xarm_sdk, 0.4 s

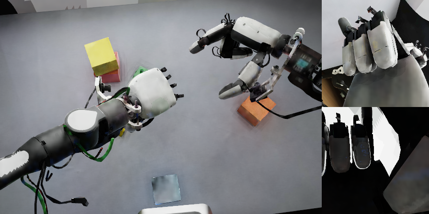R 437 -109 210, -38 93 1, -93 -38 0, 89, tips 34 133 70, 39 16 79, 26 76 4, 40 74 -8, 53 73 -26. L 403 24 87, -31 -21 -93, 52 -85 2, 71, tips 33 -122 73, 34 -27 77, 20 -73 12, 33 -72 -2, 47 -71 -15. Camera 162 22 974, 26 -3 -96, -11 -99 0
right.set_servo_cartesian([437.2, -109.4, 209.8, 5.8, 89.6, 117.8])
right.set_gripper_position(789)
right.move_thumb(34.4, 132.9, 69.8)
right.move_index(39.1, 16.3, 78.6)
right.move_middle(26.1, 75.8, 4.2)
right.move_ring(39.7, 73.6, -8.2)
right.move_little(53.0, 73.2, -26.0)
left.set_servo_cartesian([402.9, 24.1, 87.1, 178.6, 22.0, 30.9])
left.set_gripper_position(643)
left.move_thumb(33.1, -122.4, 73.4)
left.move_index(33.8, -26.5, 77.1)
left.move_middle(19.9, -72.6, 11.8)
left.move_ring(33.3, -71.7, -2.0)
left.move_little(47.3, -71.2, -15.5)

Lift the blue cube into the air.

right.set_servo_cartesian([435.4, -107.9, 210.0, 22.6, 89.6, 135.1])
right.set_gripper_position(833)
right.move_thumb(34.6, 132.3, 69.9)
right.move_index(39.3, 17.0, 78.6)
left.set_servo_cartesian([350.4, 26.9, 86.4, 179.5, 24.8, 20.8])
left.set_gripper_position(777)
left.move_thumb(32.4, -125.7, 73.4)
left.move_index(33.2, -23.7, 77.4)
